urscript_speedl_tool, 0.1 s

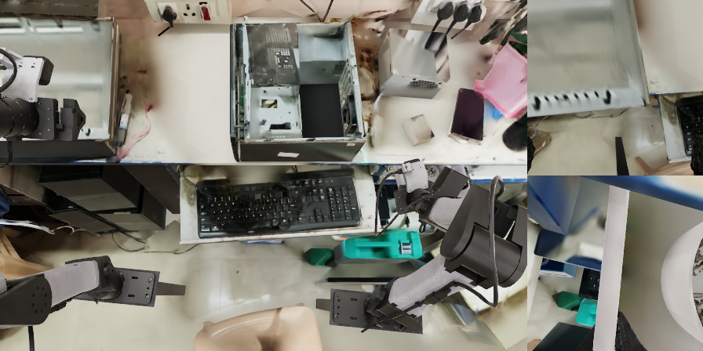R 396 970 281, -4 85 52, 97 -9 22, 5. L -366 598 306, 5 88 47, 100 -1 -8, 94. Camera 1009, 1 95 31, 100 -1 0

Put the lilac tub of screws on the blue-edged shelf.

speedl(in_tool([0.071, 0.012, 0.050, 0.00, 0.00, 0.00]), a=5) # right
rq_move(255) # right
speedl(in_tool([0.000, 0.000, 0.000, 0.00, 0.00, 0.00]), a=5) # left
rq_move(0) # left
